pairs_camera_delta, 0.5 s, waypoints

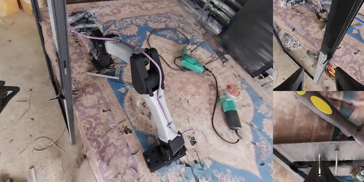R -200 -122 793, -33 33 88, 73 -50 46, 2. L -344 -9 372, 16 -34 92, 92 38 -2, 38. Camera 675, 20 -50 -84

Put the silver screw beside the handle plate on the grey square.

R: position x=+0 y=-1 z=+0 rotation rx=+0.0 ry=+0.1 rz=+0.1 grip=+15 | L: position x=+0 y=+0 z=+0 grip=-1
